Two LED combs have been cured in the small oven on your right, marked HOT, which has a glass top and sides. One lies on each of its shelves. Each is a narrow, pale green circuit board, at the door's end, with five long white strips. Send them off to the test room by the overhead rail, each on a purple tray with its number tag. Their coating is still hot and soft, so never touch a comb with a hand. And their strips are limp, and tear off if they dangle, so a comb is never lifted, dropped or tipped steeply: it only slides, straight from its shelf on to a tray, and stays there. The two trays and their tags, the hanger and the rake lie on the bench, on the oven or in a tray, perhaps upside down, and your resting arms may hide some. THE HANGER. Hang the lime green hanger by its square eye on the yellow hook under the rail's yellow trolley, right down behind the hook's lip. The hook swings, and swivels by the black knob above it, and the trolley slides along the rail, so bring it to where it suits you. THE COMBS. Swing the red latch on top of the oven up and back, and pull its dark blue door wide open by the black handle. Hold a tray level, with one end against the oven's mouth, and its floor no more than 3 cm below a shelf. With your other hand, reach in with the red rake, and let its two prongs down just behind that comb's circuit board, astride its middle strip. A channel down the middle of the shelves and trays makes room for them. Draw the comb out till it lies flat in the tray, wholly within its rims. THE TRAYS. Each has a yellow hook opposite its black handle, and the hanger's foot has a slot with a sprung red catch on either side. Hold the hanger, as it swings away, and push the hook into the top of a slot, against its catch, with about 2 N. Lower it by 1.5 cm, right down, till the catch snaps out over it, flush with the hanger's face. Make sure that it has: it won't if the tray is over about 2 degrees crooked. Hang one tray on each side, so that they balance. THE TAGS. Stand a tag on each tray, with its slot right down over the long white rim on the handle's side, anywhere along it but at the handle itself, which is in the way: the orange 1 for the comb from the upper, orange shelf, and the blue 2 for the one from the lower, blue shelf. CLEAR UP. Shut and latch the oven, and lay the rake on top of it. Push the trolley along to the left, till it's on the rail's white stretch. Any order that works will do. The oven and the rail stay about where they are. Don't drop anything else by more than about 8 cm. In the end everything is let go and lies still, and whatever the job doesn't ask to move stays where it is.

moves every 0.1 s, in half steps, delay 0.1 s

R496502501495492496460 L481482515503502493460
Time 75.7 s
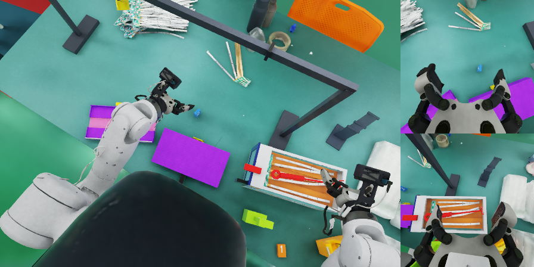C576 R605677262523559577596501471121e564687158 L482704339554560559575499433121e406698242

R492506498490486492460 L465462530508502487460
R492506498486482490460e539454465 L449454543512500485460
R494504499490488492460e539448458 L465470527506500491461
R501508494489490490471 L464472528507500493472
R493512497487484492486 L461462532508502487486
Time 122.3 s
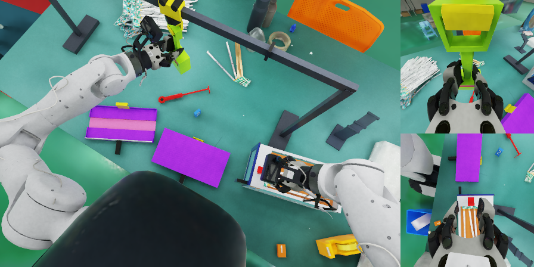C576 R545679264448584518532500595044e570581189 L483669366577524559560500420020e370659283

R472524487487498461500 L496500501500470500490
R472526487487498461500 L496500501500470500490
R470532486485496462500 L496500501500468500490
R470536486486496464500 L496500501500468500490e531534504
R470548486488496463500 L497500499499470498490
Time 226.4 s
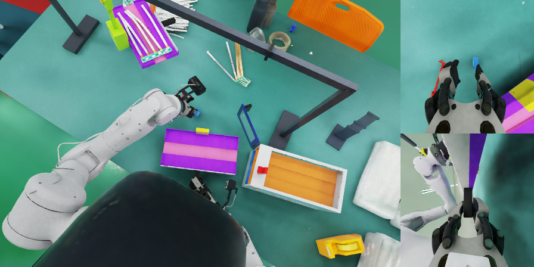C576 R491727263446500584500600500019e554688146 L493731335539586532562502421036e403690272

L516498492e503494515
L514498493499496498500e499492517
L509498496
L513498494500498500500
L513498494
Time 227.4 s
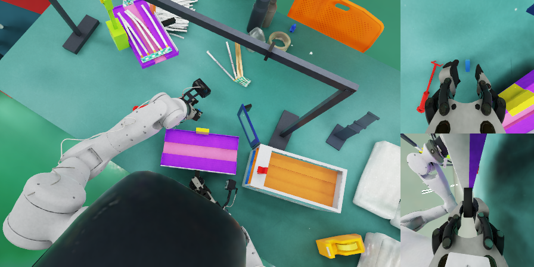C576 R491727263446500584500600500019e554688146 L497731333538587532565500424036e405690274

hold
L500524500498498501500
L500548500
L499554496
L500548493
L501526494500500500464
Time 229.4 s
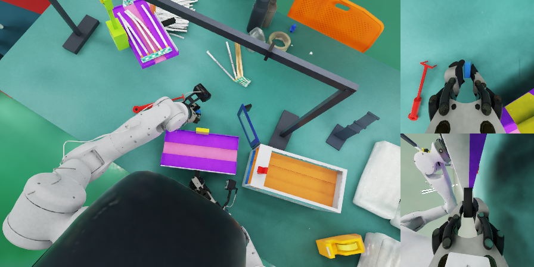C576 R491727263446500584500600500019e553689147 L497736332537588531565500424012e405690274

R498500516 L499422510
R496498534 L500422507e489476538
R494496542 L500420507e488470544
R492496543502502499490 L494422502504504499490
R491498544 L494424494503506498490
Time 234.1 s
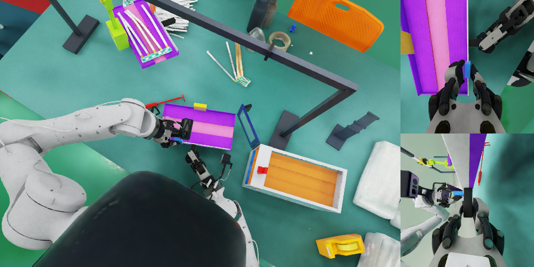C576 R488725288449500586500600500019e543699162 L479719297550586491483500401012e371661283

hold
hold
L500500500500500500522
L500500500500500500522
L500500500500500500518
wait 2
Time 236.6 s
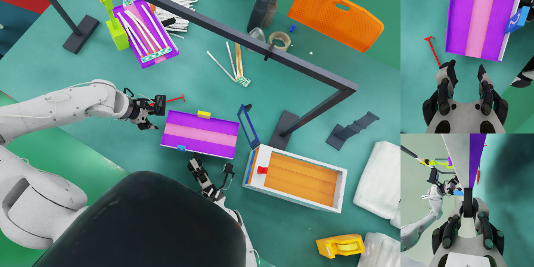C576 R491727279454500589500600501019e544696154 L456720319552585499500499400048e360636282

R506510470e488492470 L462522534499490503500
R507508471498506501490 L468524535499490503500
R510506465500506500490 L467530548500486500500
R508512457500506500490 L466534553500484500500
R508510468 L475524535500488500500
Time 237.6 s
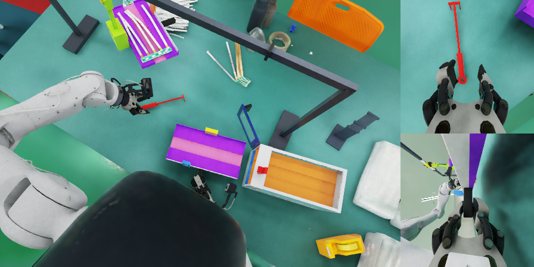C576 R494731265459500591500600501019e543691142 L444731337550586509519499402048e361644280

R502502489e488496486 L494510516500494500500
R501500490 L496508512
R500498493 L496508512500496500500
R503500493500502500490 L496506512
R503502493 L495508510500496500500
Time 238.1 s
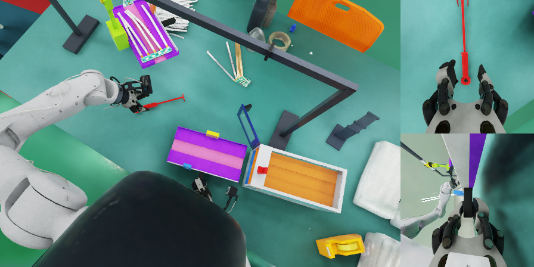C576 R495731262460500592500600500019e542690140 L443733341550586511522499403048e362647280

R502502492 L495508510
R501500494 L497506507
hold
hold
hold
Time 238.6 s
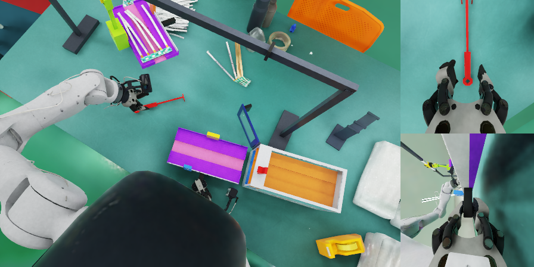C576 R495732261461500592500600500019e542690139 L442734342550586511524499403048e363650280

hold
R512506497 L500518500
R524510496500502500490 L500538500
R519510497 L502540499
R507504500 L502532499
L503526501
L502526499
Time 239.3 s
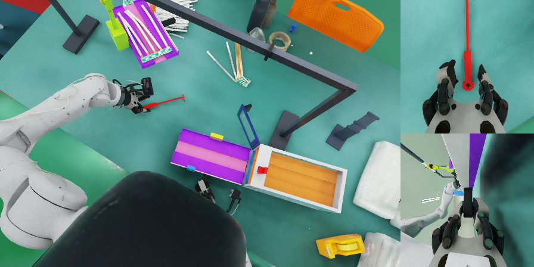C576 R498733261462500592501600500019e543689139 L442743342550586511524499403048e365654279

L503516501500500500460
L501504502502500499460
L501498502502500499464
L498500501500500500482
L498500501500500500482
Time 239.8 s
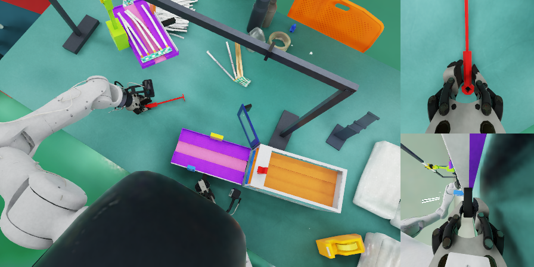C576 R498733261462500592500600500019e543689139 L443745342550586512523499403018e365655279

L498500501500500500482
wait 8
L502470496
L506440494
L509424496503504501490
L522436483501508502490
L534444471501508502490
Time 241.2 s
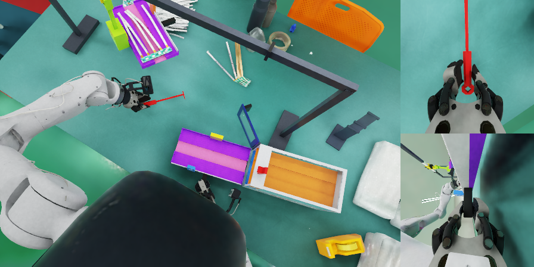C576 R498733261462500592500600500019e543689139 L444733340550586510521499402018e363649280

L542446465500510500490
L544454462500512500490
L550460460501512502490
L553462456501512502490
L560468453501514497490
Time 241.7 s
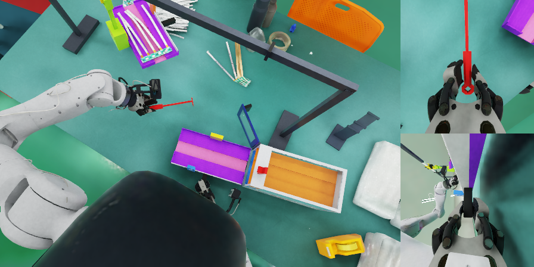C576 R498733261462500592500600500019e543689139 L455722330549587506512500401018e363646282

L559474452501514497490
L558478450500514500490
L538484470500508500490e514532500
L541486471499508498490e517536501
L549486461500510500490
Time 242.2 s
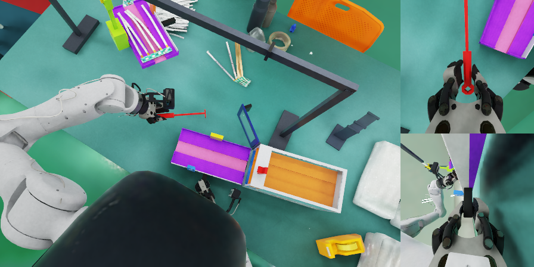C576 R498733261462500592500600500019e543689139 L465718321548587501503500400018e366652283

L563482447501514497490
L541488468501508497490
L540490469500508500490
L546490461501512502490
L563486447499516498490
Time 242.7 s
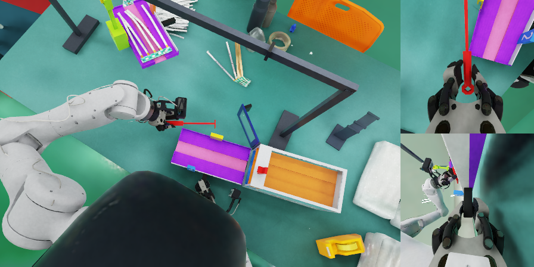C576 R498733261462500592500600500019e543689139 L477715310548588497493500400018e373660285

L540490469499508498490
L541492468501508497490
L548496459501512502490
L562494445500516500490
L563500450499514498490
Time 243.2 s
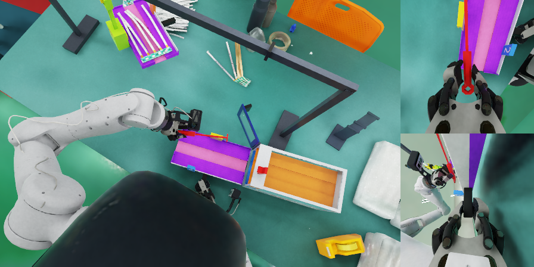C576 R498733261462500592500600500019e543689139 L488715301546588492483500401018e382668287

L560508449499514498490e552518521
L555510452500512500490e547510522
L535506470501508502490
L527510475500508500490
L525514479500506500490
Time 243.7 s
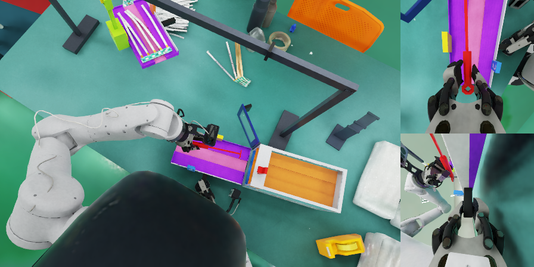C576 R498733261462500592500600500019e543689139 L499717292545588488475500403018e392672291

L525514476500506500490e523498514
L521512481e518490517
L516510487500504500490
L513508491
L513504491500504500490
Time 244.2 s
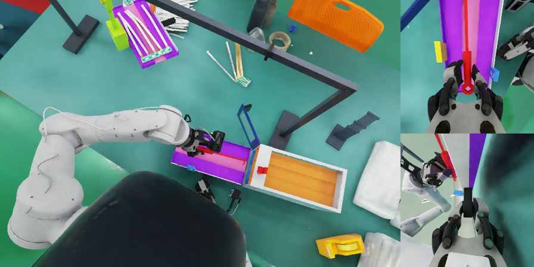C576 R498733261462500592500600500019e543689139 L503721287545588486471499404018e396672292

L511504491
L511504491e510490512
L511504491e509488513
L508504495500504500490
L505502497
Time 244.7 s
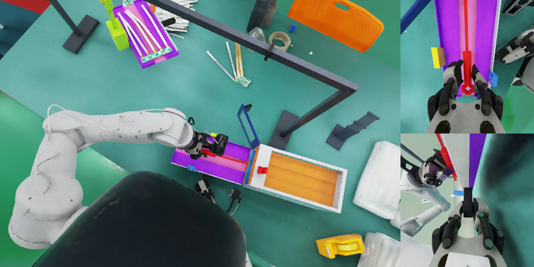C576 R498733261462500592500600500019e543689139 L505722286544588485469499405018e398672294

L503498498
L503498498
L503498498
L503498498
hold
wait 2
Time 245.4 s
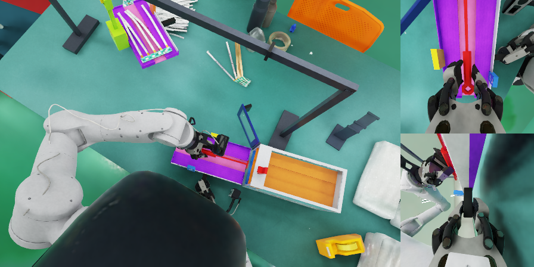C576 R498733261462500592500600500019e543689139 L506722285544588485469499405018e400672294

hold
R504498499 L511500498499500503490
R509498499 L519498497499502506490
R512498500 L536498493
R513498498 L546500489
R510498501 L550500484e549498513
R506498501 L550500484e548492514
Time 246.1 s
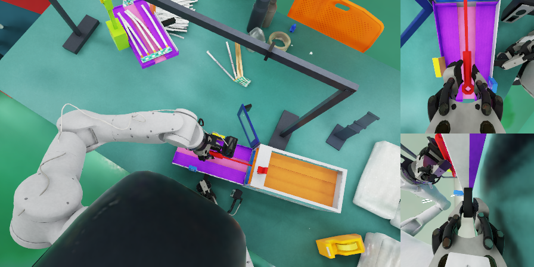C576 R499733260461500592500600500019e544689139 L514722283542589483468497405018e409674295

R504498502 L551498486
R504498502 L550500484
R504498502 L529508490
R504498502 L511514498501500504490
R504500502 L501518502502500506490e510484512
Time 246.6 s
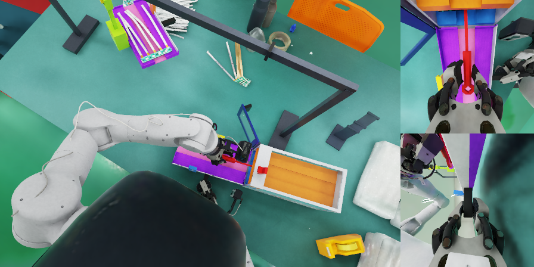C576 R499733261461500592500600500019e544689139 L523723280541590484468498405018e419673296

R504500502 L500516500e510482515
R504500502 L498512504
R504500502 L497506507
L487502509
L474500512
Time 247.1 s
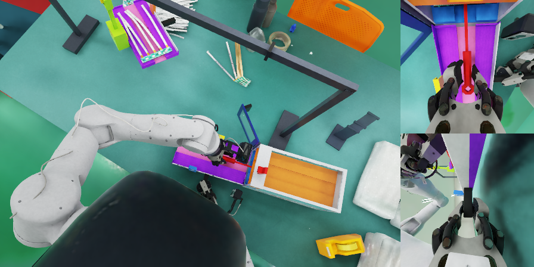C576 R499733261461500592500600500019e544689139 L523725280540590484467498405018e418671298

L467502512
L467502512
L467502512e471484510
L467502512e472480511
L468502514
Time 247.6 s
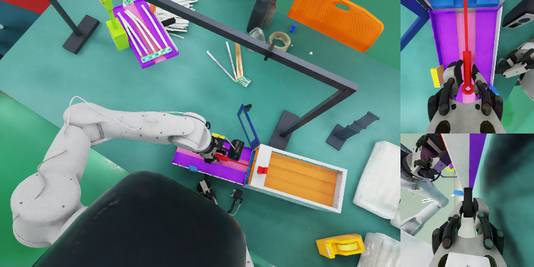C576 R499733261461500592500600500019e544689139 L515725282540590484467498405018e411669299

L467500512
L467502512501500502490
L467504512
L465504513
L464506511499498503490
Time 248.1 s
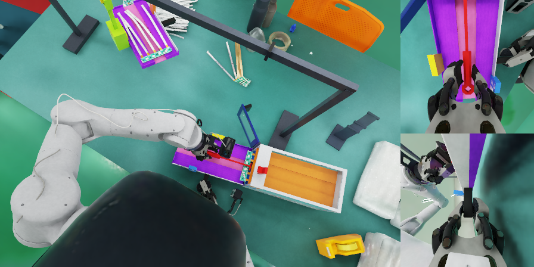C576 R499733261461500592500600500019e544689139 L508725285540590484467498406018e404666300

L461506513
L460506512
L455506515501500502490
L455506515
L452504517
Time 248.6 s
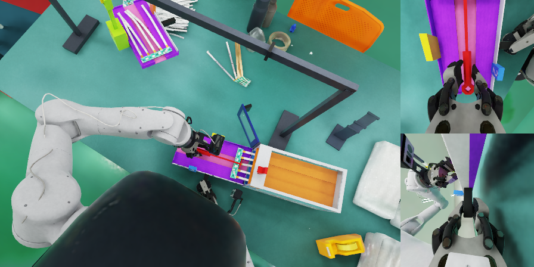C576 R499733261461500592500600500019e544689139 L498727288539591484467498406018e395663299

L450504518501498502490
L447504518
L447504518499500503490
L445504519
L447502521
